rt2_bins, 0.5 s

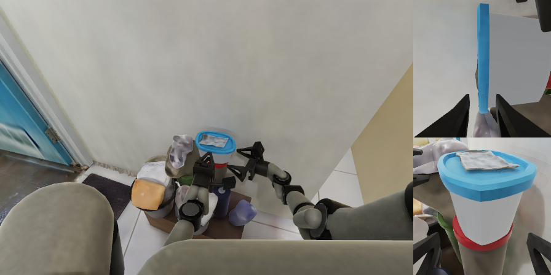R 563 -51 517, 48 86 -14, 87 -49 -1, 89. L 528 51 570, 97 -23 -1, -1 1 -100, 27. Base. Camera 65 62 1146, 70 0 -72, 0 -100 1

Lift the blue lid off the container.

0 130 129 128 128 128 128 3 128 128 126 128 128 127 177 128 128 128
